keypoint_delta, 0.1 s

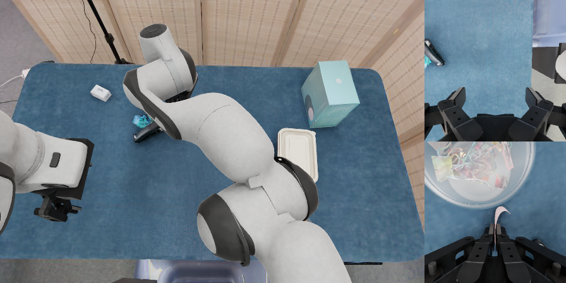R -116 806 430, 7 99 -14, -30 -12 -95, 2. L -266 524 104, 2 100 -1, -6 -1 -100, 85. Camera 831, 1 93 36, 100 -1 0

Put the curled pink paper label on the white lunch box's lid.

R499504500499499497502500506
